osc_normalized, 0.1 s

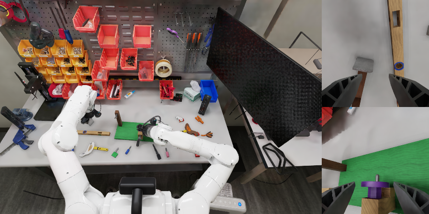R 484 34 88, 54 43 -72, -4 -84 -54, 57. L 543 400 101, 7 25 -97, -98 21 -1, 39. Camera -81 -61 1046, 62 -2 -78, 0 -100 3

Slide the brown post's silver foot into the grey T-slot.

[0.000, 0.000, 0.000, 0.000, 0.000, 0.000, -0.43, 0.051, 0.057, -0.045, 0.051, -0.006, -0.055, 0.04]
